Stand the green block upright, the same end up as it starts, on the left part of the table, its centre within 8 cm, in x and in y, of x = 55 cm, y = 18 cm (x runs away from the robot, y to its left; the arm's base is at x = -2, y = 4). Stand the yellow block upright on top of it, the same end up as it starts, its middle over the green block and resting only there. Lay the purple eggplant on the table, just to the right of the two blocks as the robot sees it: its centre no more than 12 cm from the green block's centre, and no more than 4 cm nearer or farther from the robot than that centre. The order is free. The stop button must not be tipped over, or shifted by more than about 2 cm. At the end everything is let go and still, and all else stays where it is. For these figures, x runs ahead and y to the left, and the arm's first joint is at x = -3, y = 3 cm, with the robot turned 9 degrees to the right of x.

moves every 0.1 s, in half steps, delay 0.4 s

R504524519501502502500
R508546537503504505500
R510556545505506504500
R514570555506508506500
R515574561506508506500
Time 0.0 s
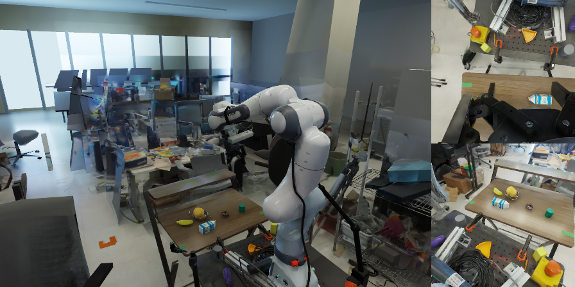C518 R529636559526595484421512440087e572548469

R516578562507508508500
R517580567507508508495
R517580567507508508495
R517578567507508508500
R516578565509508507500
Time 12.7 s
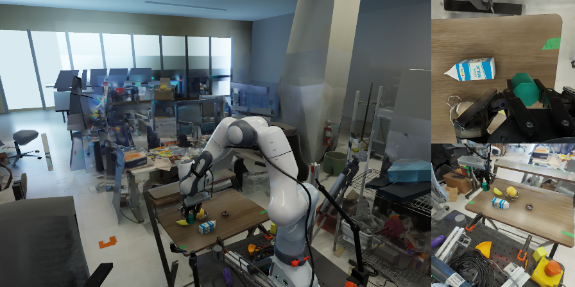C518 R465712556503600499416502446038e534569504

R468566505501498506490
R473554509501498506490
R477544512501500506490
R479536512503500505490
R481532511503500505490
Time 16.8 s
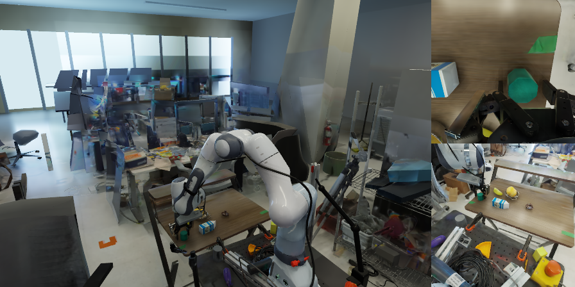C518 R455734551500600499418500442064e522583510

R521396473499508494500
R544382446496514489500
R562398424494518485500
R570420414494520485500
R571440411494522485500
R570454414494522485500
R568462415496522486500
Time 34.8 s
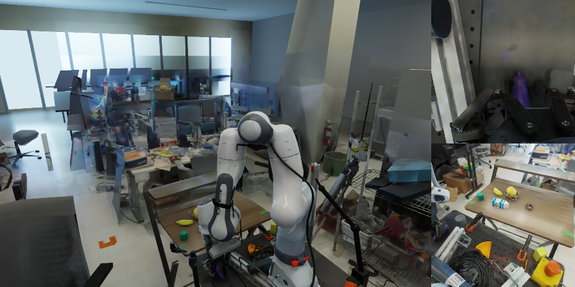C518 R506728476517597481416504445048e537560486

R497500511503500501500
R493500520504500502500
R490500529507500503500
R488500535508498502500
R489500532508498502500
R486500527508498502500
R484498524508498502500
R483498522507498500500
R485498518
R487500517
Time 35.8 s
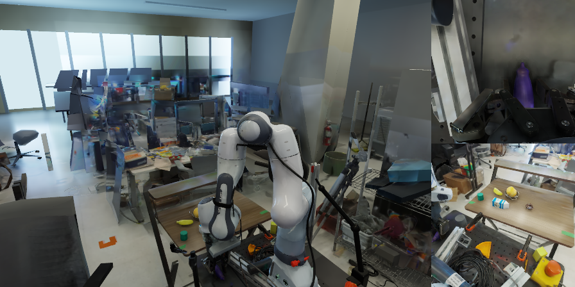C518 R505728480515597483416504445048e537560486

R487500517507502500500
R490500515506502499500
R490500511
R491500508504502500460
R492500507504502500460
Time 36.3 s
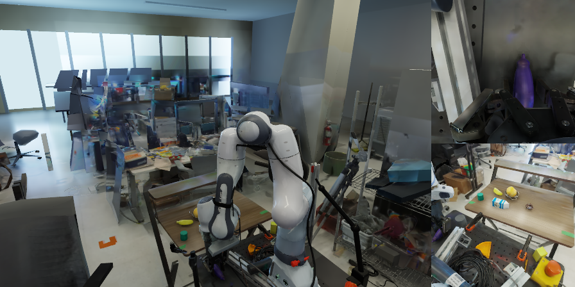C518 R503728482514598485417504444048e536560486

R492500507503502498460
R494500506503502498466
R494500506502502499474
R498500504502502499475
R499502503501500497475
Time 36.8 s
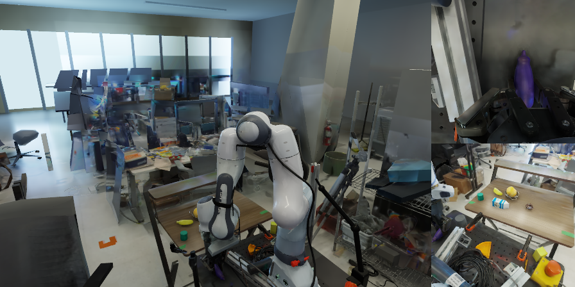C518 R503728483514598487417504444030e536560485

hold
hold
hold
hold
R503500498
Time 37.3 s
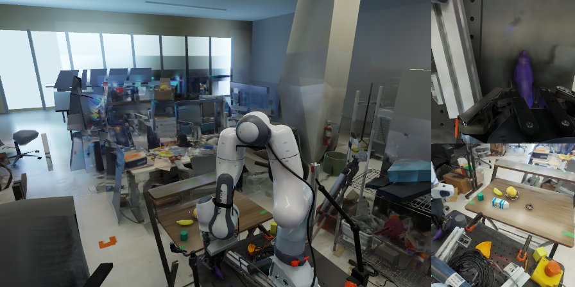C518 R501728484514598488417505445025e536560485

R503500498
R503500498
hold
hold
R502494499
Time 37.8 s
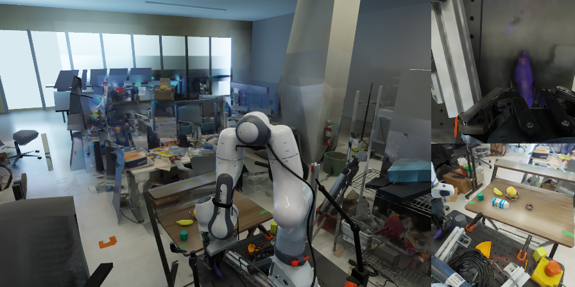C518 R501728484514598488417505444024e536560485

R500488500
R498472501
R495456503
R489430509
R487410513
R488422512
R494442510501500506490
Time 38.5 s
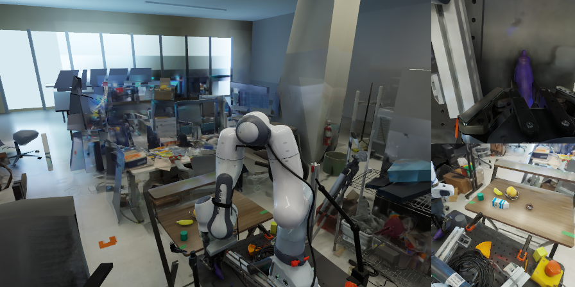C518 R502728484516598488417507444024e537559484

R500464504
R507480500
R511486498
R509488499
R505488501
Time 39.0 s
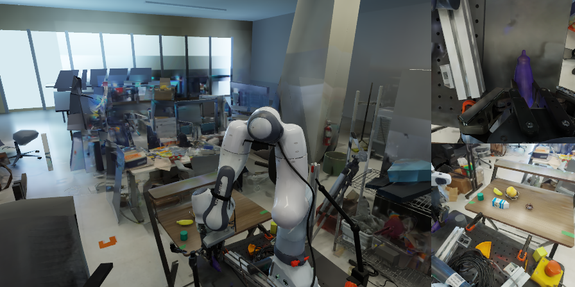C518 R499718486516598488417507445024e545555480

R504490502
R501492502
hold
hold
hold
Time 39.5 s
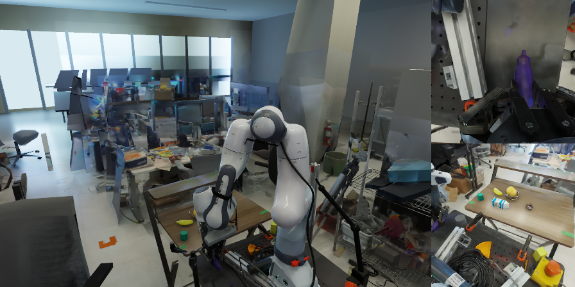C518 R500717486515598488417506445024e547553479

R497504499
R497504499
R497504499
R497504499
R497504499
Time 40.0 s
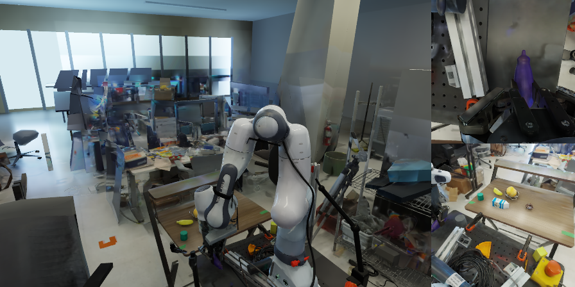C518 R500715486514598488417505445024e549552477

R497504499
R497504499
R490468515
R484432528
R474422555
R467422573
R466434583
R477456567
R477472572
R477484579
R471488592
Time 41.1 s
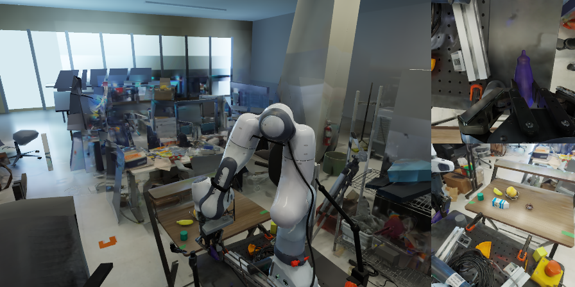C518 R496707493513598488416504445024e554551475

R476496577500496496490
R472502582499496494490
R470508586500496493490
R466508595500496493490
R473508579501496495490
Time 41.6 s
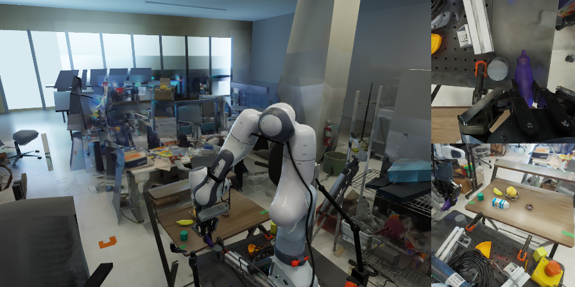C518 R491702505511599488416503446024e555551477

R472510582501496495490
R471510587500496493490
R467508597500496493490
R473508584500498493490
R472510586501498495490
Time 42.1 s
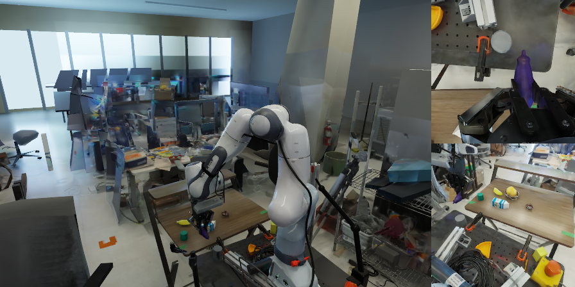C518 R485702518511599487416503446024e550554485

R472512589501496495490
R468510598503496493490
R476510584502496492490
R475516587502496492490
R473522588502496492490
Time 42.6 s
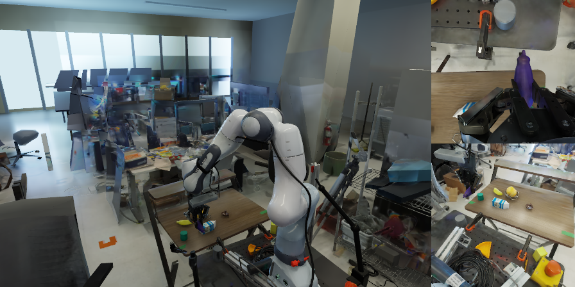C518 R479702532511598487416502446024e545558492

R469526597502496492490
R477524583502496492490
R477538583502496492490
R477548583503496493490
R475558587503498493490
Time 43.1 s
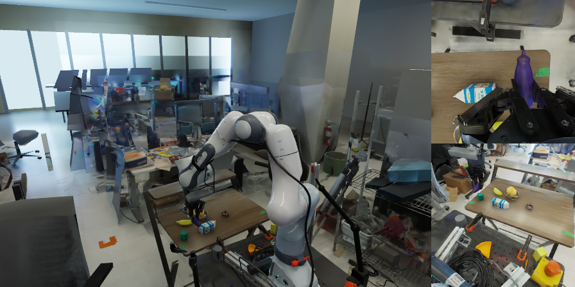C518 R473704545511598487416502446024e540563500

R482550571503498493490
R488564558502496492490
R494574548502496492490
R497578541502496492490
R496566537503496493490
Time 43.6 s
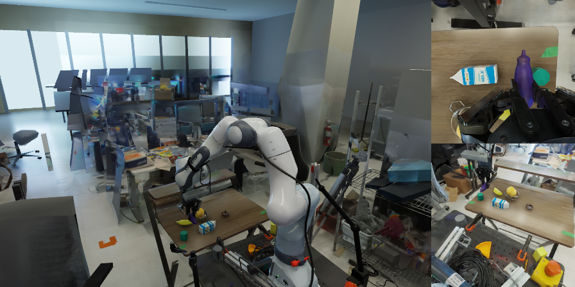C518 R468710557511599487416502446024e534571508

R499560533506496494490
R499550529507496496490
R500538528508496498490
R499532526508496498490
R501530525508496498490
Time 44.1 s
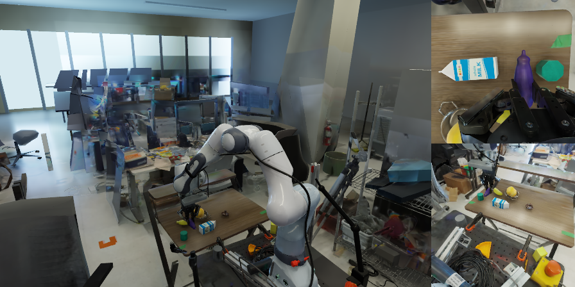C518 R466722562513598484416502446024e529580514

R501522525508496498490
R501524525508496498490
R503524524508496498490
R503524524510496497490
R503526524510496497490
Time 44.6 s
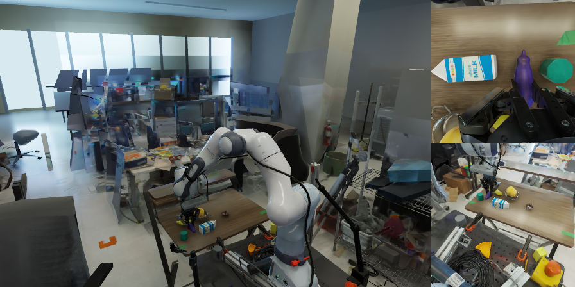C518 R466728562513598484416502446024e527585516

R502526522510496497490
R502526522508496498490
R502520522508496498524
R502514522508496498524
R502510522510496497524
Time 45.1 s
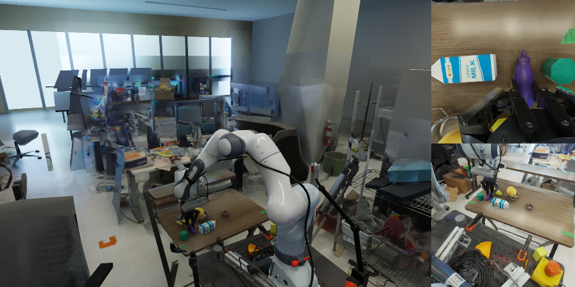C518 R466730562513598484416502446024e527587517

R502508522510496497515
R501508518508498498505
R499506510
R500504504
hold
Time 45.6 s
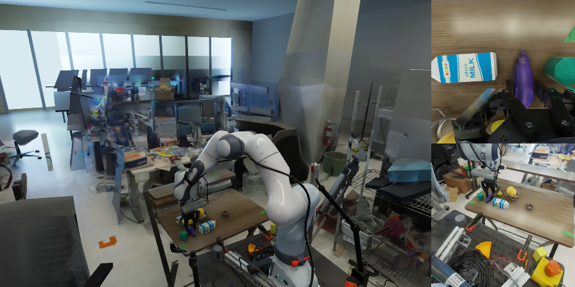C518 R466732563513598485417503445045e526588518

hold
hold
hold
hold
hold
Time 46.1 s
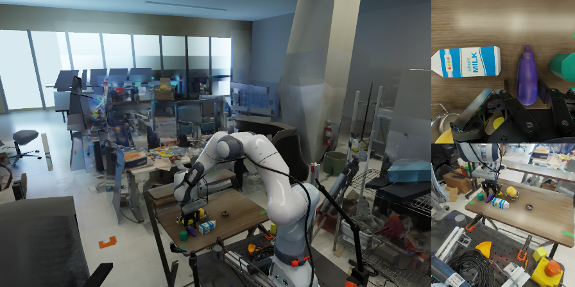C518 R466734565514598488417505444047e525589518

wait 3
R502458499
R503420498500498500500
R541394494499488503500
R584378485499478503500
R617398474497474502500
R632420468496474500500
R629442463497474502500
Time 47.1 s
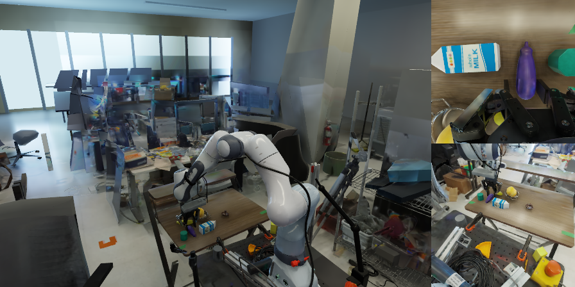C518 R465730567513599489417505445047e526586517

R594464463498478504500
R588472464497478507500
R587474467497478507500
R598474469500476507500
R581476475499480505500
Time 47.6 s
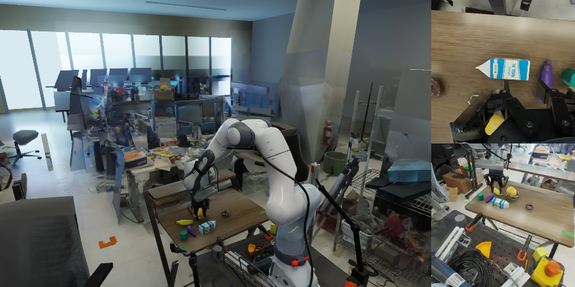C518 R481716567514599492424505435047e537572511

R584474473500480507500
R587472474500478507500
R596472473501476506500
R581474475500480504500
R583474476500478504500
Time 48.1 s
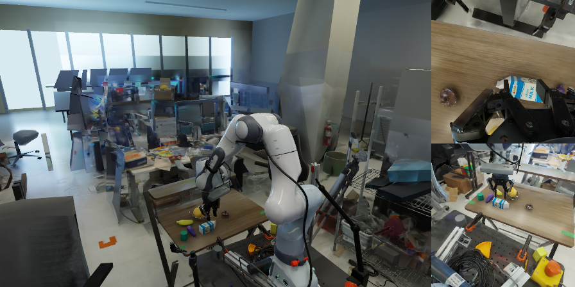C518 R496713565512599492431503428047e545565508

R586474477501476506500
R596474478501476506500
R581476480501480506500
R585476479501480506500
R588474480503478505500
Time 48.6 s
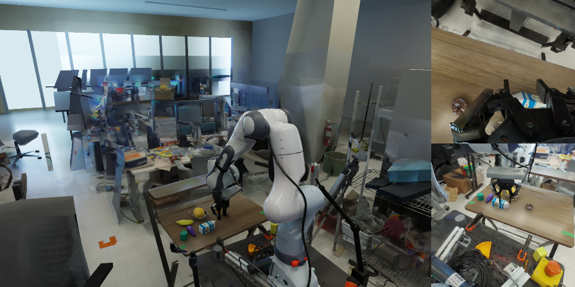C518 R510711563511599494438502421047e553560504

R597474479503476505500
R579476481503480505500
R584476480501480506505
R586476481501478506505
R595476480501478506500
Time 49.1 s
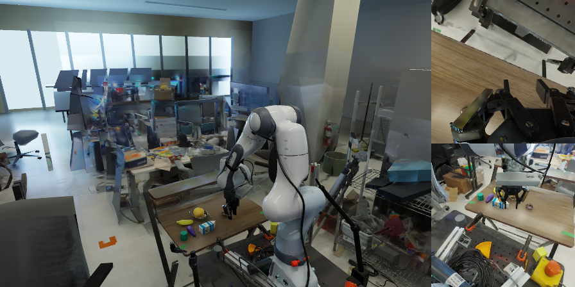C518 R525709562509599495447500415047e559556499

R578478482501482506500
R577476480502482508500
R578476479502482508500
R589476477502480508500
R572480480502484508500
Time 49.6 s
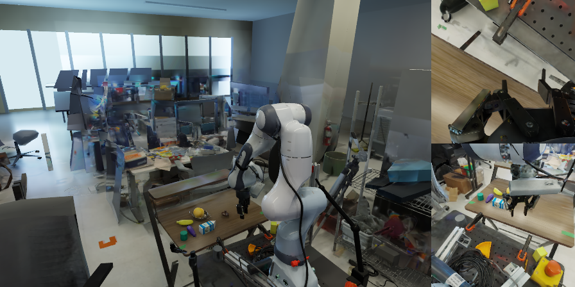C518 R541707561508600497458500409053e565553494

R575480481502482508500
R578482482502482508500
R584482480502480508500
R571484483502484508500
R562490484502486508500
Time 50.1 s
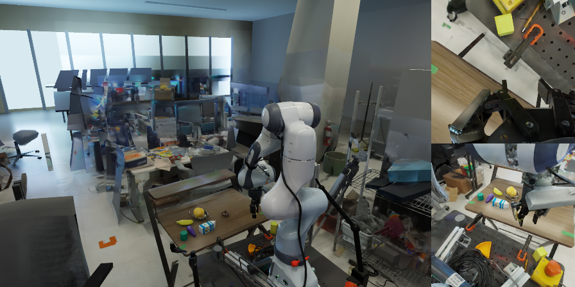C518 R556704559506600498467500406053e570551488

R549496485502488508500
R543502486503488505500
R537504487503490505500
R531502489503492505500
R526502489503492505500
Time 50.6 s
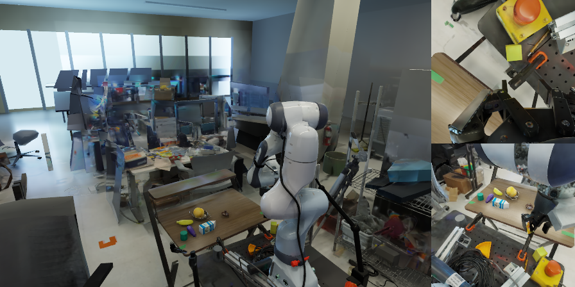C518 R569703558504600498476499403053e574550484

R523502491501494506500
R523504491500494504500
R521504492502494503500
R521504492502494503500
R516504493
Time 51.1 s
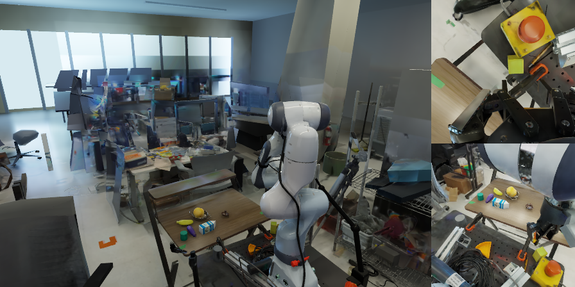C518 R576704557503600499480500402053e576550484

R512504493
R508504493
R504502495
R504502495
R504502495
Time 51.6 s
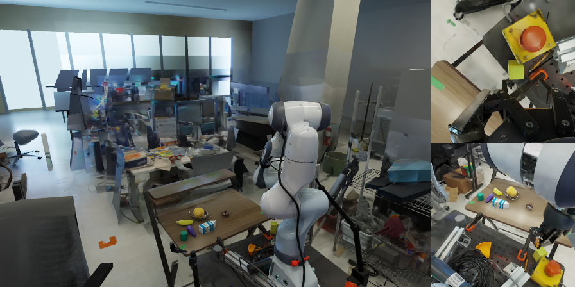C518 R579704557502600499482500402053e576550484

R502502496
hold
hold
hold
hold
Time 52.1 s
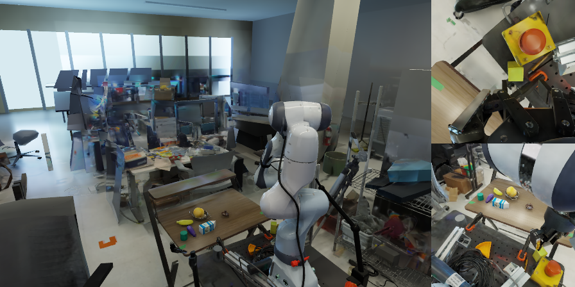C518 R579705556501600500483500401053e577550484

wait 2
R500526504
R504548507
R505552504
R507560503
R506558506
R503554510
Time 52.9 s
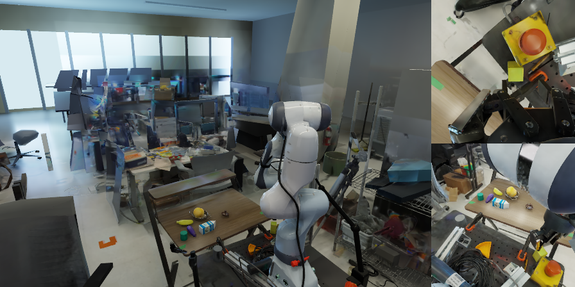C518 R579705556500600501483501401053e576550485

R503542512
R504536514
R504532514
R503528512
R502528511
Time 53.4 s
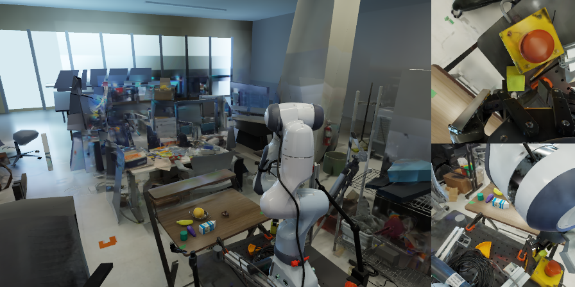C518 R580714555500600501483501401053e575553496

R500526512
R500526512
R500524512
R500518512498498501460
R500512512498498501460
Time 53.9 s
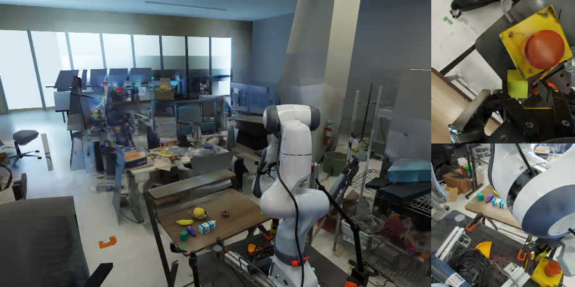C518 R580719555501600500483500401053e574556502

R500508512500498500460
R500506512500498500461
R501506509500498500469
R500506507500500500469
R500506504497500499469
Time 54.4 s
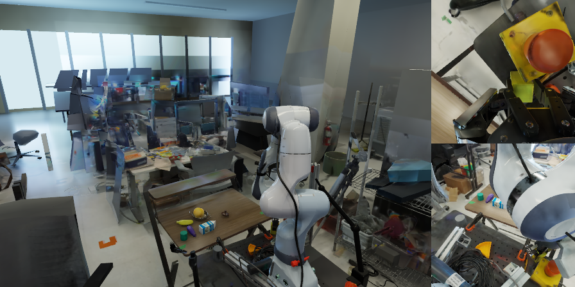C518 R580722556501600500484500401034e575558506

R501506502
R500506500
R501506497
R500506496
R500506496
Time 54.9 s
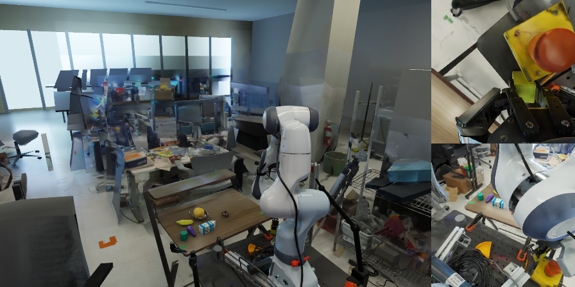C518 R580722557501600501484501401031e575558506

R500506496
R500506496
R500506496
R500506496
R500506496
R500506496
R500506496
R499506494
R499506494
R499506494
R499506494
R499506494
R495464496
R490422499
R478376502497504499490
R464336503500508500490
R468360493501508502490
R443368483501512502490
R418382472501516502490
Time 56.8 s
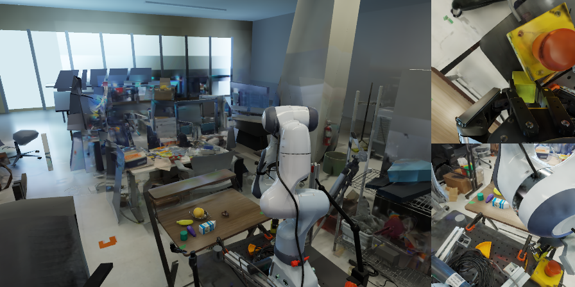C518 R580719558501600499485500401031e574557503

R401412466500518500490
R395436465499516498490
R401456463499516498490
R431472467498514497490
R433484470498514497490
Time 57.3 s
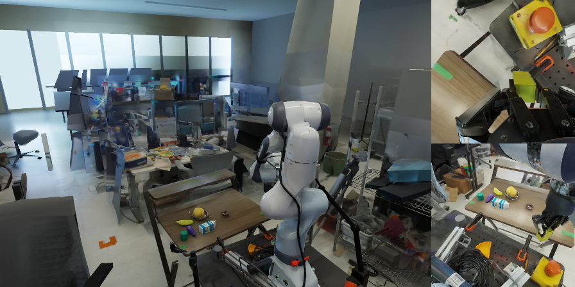C518 R571698562500600500480500402031e575549482

R430490472498514497490
R416494473497516499490
R428494477497514499490
R426498481497514499490
R422502486497516499490
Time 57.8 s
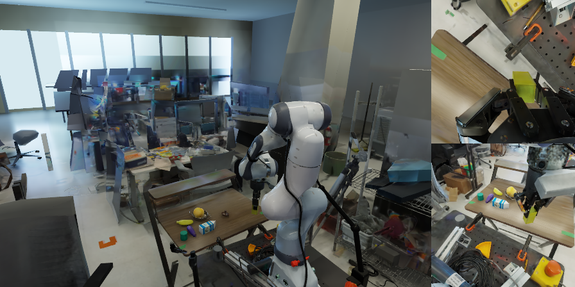C518 R553693560500600501473501404031e574548475

R411504488497518499490
R427504490497514499490
R423506492499514498490
R420508492499516498490
R412508492499518498490
